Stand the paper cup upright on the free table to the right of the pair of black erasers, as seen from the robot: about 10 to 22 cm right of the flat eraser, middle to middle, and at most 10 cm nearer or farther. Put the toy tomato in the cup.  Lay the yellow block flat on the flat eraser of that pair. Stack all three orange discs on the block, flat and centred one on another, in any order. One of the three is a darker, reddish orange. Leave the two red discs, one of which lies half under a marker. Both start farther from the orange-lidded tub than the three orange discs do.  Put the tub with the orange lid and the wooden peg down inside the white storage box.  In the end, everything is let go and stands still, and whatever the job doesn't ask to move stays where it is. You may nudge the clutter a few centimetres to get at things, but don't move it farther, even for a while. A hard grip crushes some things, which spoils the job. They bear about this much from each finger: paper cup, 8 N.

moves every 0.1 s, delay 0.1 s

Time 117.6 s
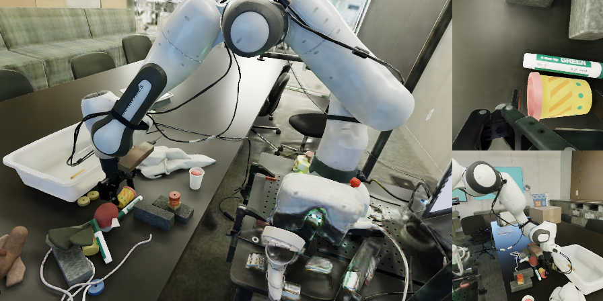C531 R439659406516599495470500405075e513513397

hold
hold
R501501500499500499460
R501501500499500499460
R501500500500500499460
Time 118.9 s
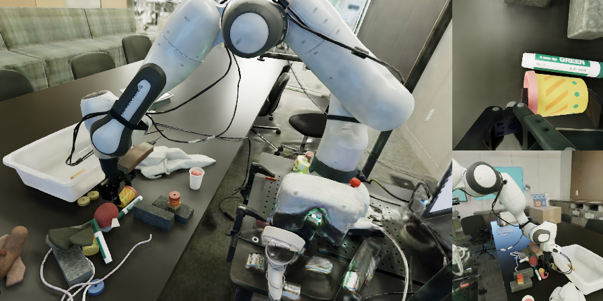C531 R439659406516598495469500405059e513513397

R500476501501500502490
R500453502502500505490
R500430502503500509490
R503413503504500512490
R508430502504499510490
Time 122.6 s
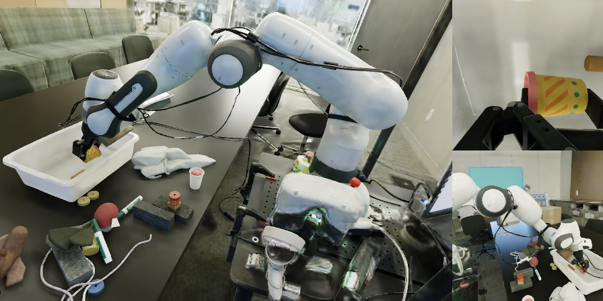C531 R392651448468594511468500405059e510534411

R485508502502498504490
R487505502501498503490
R488504502501499503490
R489504502501499503490
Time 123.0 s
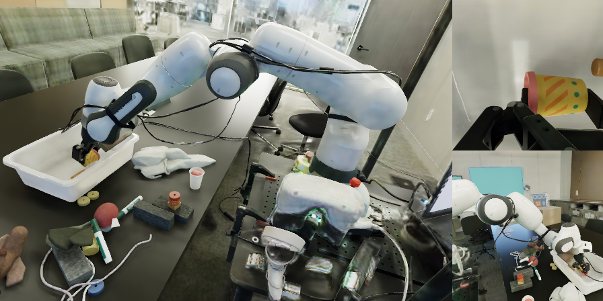C531 R390655448467594511468500405059e510540411

R490505502
R490505501
R491503500
R492500499
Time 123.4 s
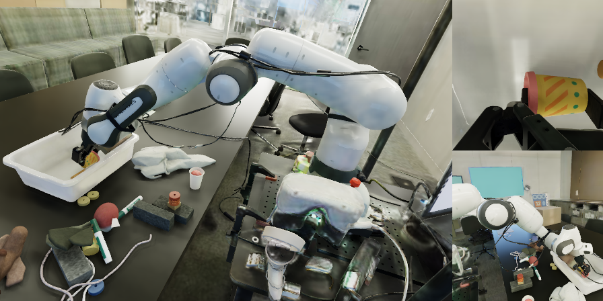C531 R389657449466593511468500405059e510544412

R494500499
R496500499
R496500499
R497500498
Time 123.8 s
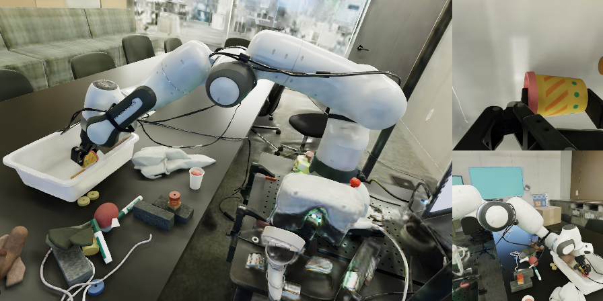C531 R388657449465593511468500405059e510545412

R497500498
R498500499
hold
hold
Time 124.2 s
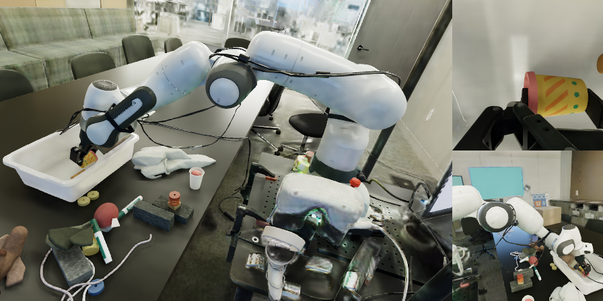C531 R388657449465593511469500405059e510546412

hold
hold
R500500500500500500524
R500500500500500500524
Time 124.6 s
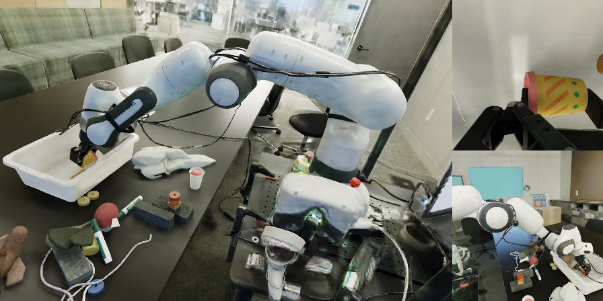C531 R388657449465593511469500405059e510546412

R500500500500500500524
R499499501500500500518
R499498501500500500509
R499498501
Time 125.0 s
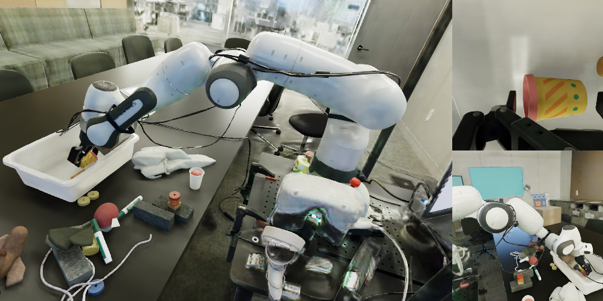C531 R388658449465593511469500405083e510546412

hold
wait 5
R505480498
R509460497
R515443491
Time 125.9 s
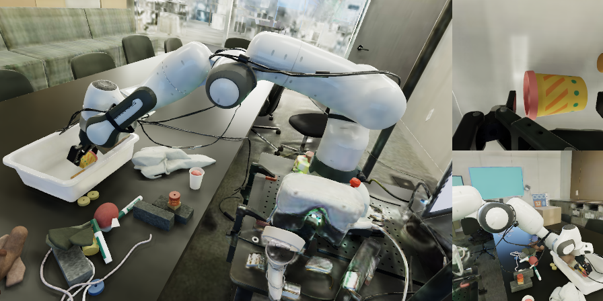C531 R387656449464593511469500405083e510544412

R522432485
R530430476
R538433469
R543436465
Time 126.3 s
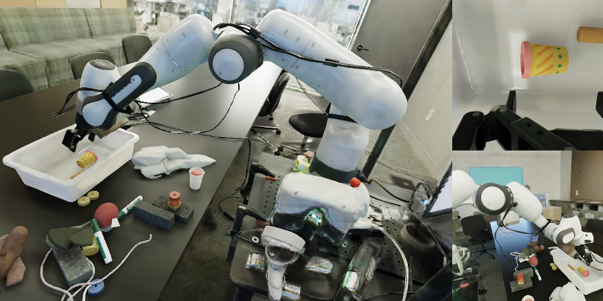C531 R387639446463592511469499405083e511528411

R546439465
R541456477
R535473489
R528487499
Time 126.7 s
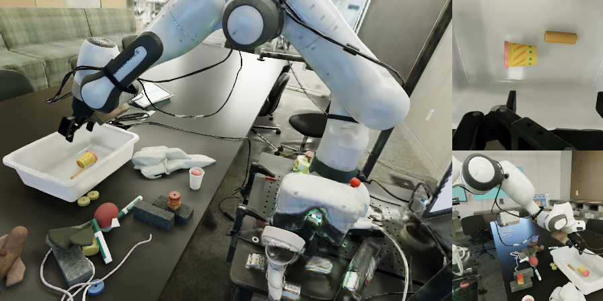C531 R393623436464593509471498404083e515510405

R522495505503502500500
R519501504
R517506500
R514510497
